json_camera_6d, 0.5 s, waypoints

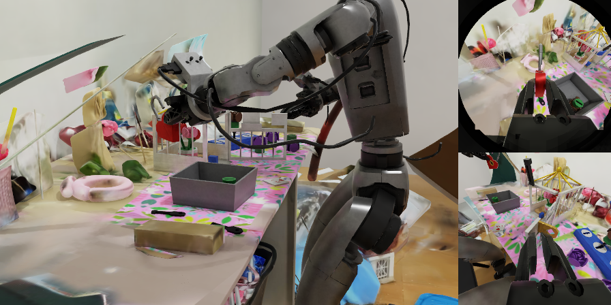R 135 -91 1413, -80 42 -43, -55 -20 81, 9. L -97 -58 987, -61 25 75, 74 -16 65, 16. Camera 368, 0 -97 -24
{"right": {"position": [0.135, -0.091, 1.413], "rotation": [-0.257, -0.884, -0.389, -0.546, -0.199, 0.814], "gripper": 0.009}, "left": {"position": [-0.097, -0.058, 0.987], "rotation": [-0.281, -0.956, 0.086, 0.740, -0.159, 0.653], "gripper": 0.016}}

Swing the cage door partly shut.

{"right": {"position": [0.124, -0.074, 1.347], "rotation": [-0.247, -0.876, -0.414, -0.599, -0.197, 0.776], "gripper": 0.009}, "left": {"position": [-0.097, -0.058, 0.987], "rotation": [-0.281, -0.956, 0.085, 0.740, -0.160, 0.653], "gripper": 0.000}}
